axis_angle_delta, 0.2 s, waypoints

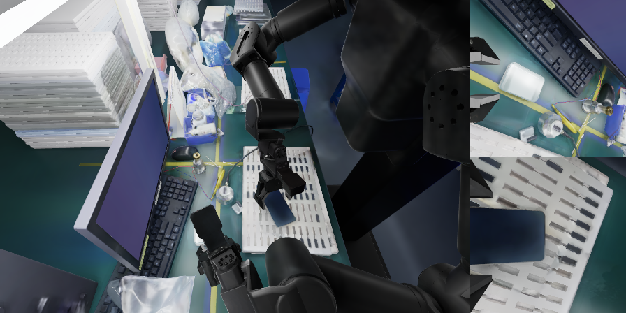R 198 111 33, -12 35 -93, 94 34 1, 88. L 390 267 118, 28 -54 -79, -88 -47 0, 37. Camera 334 431 681, -1 -62 -78, -100 3 -1

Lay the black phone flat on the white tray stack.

right position: -0.1 0.0 -0.2; rotation: -0.31 0.93 -0.21 0.2; gripper: 8.8
left position: 0.0 0.0 0.0; gripper: 3.6
